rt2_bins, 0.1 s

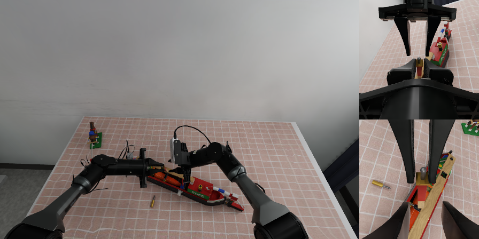R 353 9 228, 16 70 -69, 93 13 35, 32. L 343 52 232, 28 -86 -44, -93 -13 -34, 13. Camera -43 -37 890, 70 2 -71, 3 -100 0

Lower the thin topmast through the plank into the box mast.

0 127 131 125 127 131 129 188 127 128 127 128 128 128 255
